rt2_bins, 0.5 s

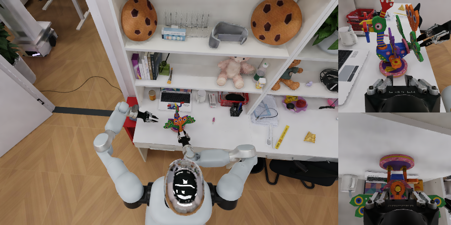R 499 -38 116, 89 19 -42, -21 98 0, 36. L 585 153 141, -1 -83 -55, -100 1 1, 28. Camera -86 42 1442, 49 1 -87, 0 -100 -1

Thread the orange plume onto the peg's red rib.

0 137 130 126 128 128 128 255 128 128 128 128 128 128 185
